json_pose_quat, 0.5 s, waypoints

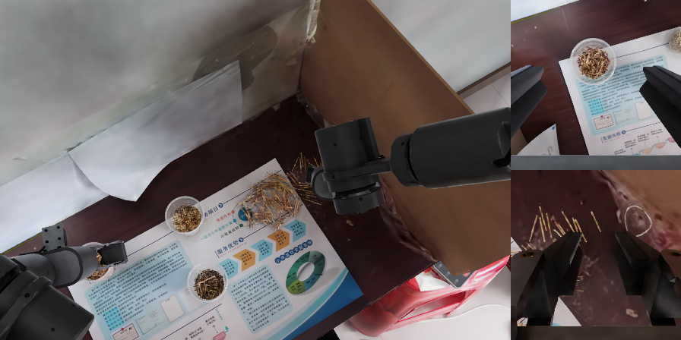R 476 -174 38, 32 -26 -91, -64 -77 0, 29. L 534 258 142, 25 -7 -97, -28 -96 0, 76. Camera 266 117 972, 29 -18 -94, -51 -86 0
{"right": {"position": [0.476, -0.174, 0.038], "rotation": [0.072, 0.919, -0.333, 0.199], "gripper": 0.029}, "left": {"position": [0.534, 0.258, 0.142], "rotation": [0.016, 0.981, -0.141, 0.130], "gripper": 0.076}}

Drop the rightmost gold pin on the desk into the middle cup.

{"right": {"position": [0.499, -0.193, 0.030], "rotation": [0.074, 0.919, -0.330, 0.202], "gripper": 0.007}, "left": {"gripper": 0.078}}
